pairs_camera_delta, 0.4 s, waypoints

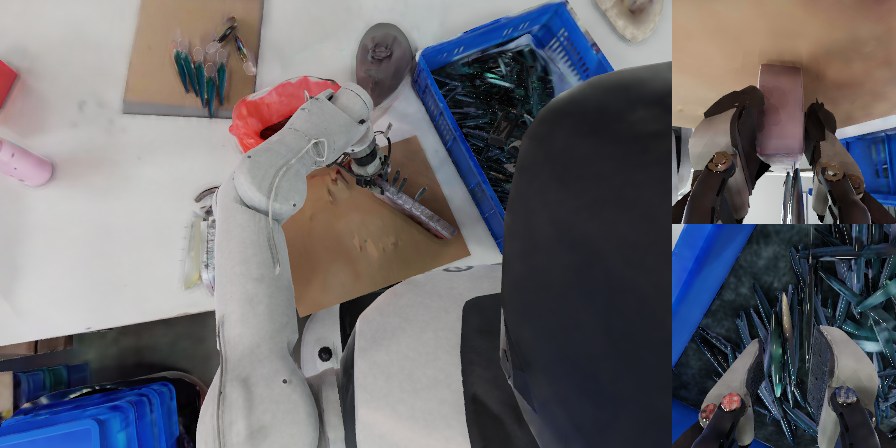R 411 -146 891, -26 5 96, 51 -84 18, 27. L 108 -98 950, 37 49 79, 60 -77 20, 22. Camera 950, 0 -22 -98

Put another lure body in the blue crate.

R: position x=-100 y=+61 z=-58 rotation rx=+12.6 ry=-18.4 rz=+6.5 grip=+1 | L: position x=+0 y=+0 z=+0 grip=-11
